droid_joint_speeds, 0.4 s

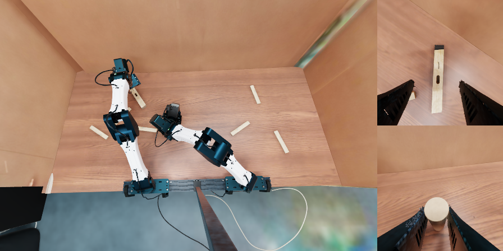R joints 56 136 93 -9 59 47, 423 105 87, 89 -23 -40, -26 -97 -1, 29. L joints 10 142 130 -50 -11 -20, 579 384 120, 43 27 -86, 54 -84 0, 76. Camera 28 25 917, 33 1 -94, -3 -100 -2

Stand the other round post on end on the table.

[0.00, 0.07, -0.01, 0.06, 0.00, 0.01, 1.00, 0.00, 0.05, -0.38, 0.45, 0.01, 0.00, 0.12]
